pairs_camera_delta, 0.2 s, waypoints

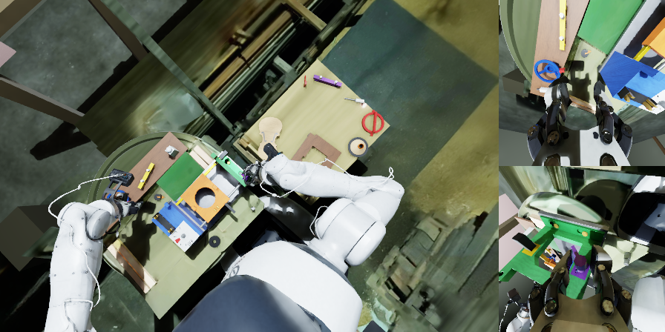R -7 36 1000, -47 5 88, 67 67 32, 33. L -419 132 897, 5 -5 100, 96 26 -3, 44. Camera 1132, 0 -10 -99

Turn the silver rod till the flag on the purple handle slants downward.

R: position x=+1 y=-4 z=+1 rotation rx=-3.0 ry=+4.2 rz=-0.5 grip=+1 | L: position x=-35 y=+10 z=+21 rotation rx=-0.1 ry=-0.6 rz=-1.3 grip=-2
